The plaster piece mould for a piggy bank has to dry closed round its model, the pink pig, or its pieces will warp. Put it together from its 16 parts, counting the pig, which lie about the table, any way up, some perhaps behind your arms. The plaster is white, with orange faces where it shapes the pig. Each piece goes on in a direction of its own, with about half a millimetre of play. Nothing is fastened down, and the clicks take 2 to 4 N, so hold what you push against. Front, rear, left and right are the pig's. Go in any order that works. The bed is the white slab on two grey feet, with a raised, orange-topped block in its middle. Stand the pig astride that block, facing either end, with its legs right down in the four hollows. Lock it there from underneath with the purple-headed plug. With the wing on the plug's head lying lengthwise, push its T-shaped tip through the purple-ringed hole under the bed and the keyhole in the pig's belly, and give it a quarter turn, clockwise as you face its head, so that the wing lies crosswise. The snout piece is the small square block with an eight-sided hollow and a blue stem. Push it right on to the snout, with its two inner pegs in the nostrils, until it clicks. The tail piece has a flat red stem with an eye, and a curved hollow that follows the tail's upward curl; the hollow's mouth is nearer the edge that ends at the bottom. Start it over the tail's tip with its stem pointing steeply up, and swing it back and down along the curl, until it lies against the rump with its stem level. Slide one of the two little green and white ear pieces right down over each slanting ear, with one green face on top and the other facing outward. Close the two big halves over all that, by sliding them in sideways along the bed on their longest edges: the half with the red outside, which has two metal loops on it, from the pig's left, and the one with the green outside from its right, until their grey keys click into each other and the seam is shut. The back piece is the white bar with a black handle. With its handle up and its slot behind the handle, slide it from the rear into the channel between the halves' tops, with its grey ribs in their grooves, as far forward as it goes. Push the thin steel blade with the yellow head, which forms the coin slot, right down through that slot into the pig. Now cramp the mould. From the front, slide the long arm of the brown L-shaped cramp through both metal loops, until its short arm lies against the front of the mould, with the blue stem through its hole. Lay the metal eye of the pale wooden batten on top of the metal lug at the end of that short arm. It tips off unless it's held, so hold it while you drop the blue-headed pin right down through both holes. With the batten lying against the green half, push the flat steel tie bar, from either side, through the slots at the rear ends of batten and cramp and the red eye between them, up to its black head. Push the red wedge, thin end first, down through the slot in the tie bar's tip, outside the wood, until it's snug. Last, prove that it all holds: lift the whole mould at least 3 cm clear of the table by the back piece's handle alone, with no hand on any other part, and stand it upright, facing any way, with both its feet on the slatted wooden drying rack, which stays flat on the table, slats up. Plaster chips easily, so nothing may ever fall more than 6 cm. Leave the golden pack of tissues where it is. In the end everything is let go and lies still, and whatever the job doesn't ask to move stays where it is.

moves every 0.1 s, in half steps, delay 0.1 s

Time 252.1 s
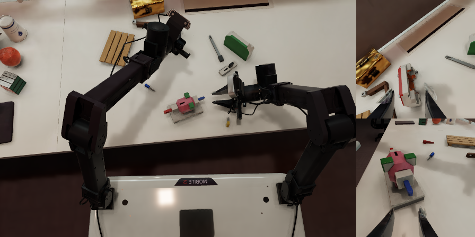C571 R531715341405532500500499600027 L495689396532543585586524456038

L472480522514488455500
L468496520516490456500
L467510519515492457500
L481540512509496470500
L497560505505500484500
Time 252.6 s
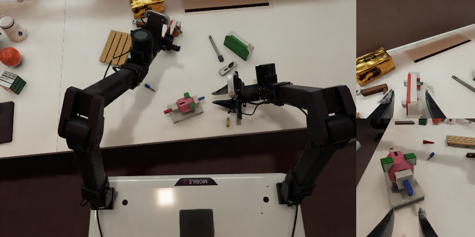C571 R531715341405532500500499600027 L487693400532528590594502466038

L506562501503502492500
L507548500503504495500
L508532510505504496500
L513522517506504499500
L513518520
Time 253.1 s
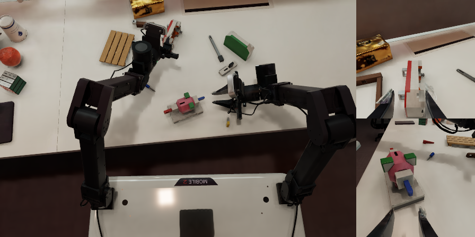C571 R531715341405532500500499600027 L488706401533528590594500465038

L511510516
L510508514
L509506513
L507506511
L508506510
